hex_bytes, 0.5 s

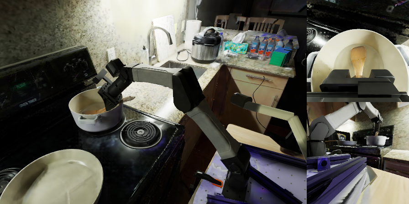R -211 497 691, -70 71 7, 12 1 99, 16. Camera 629, 0 55 83, 100 0 0

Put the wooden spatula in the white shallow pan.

8067F97FA80E7FB7F6FFF
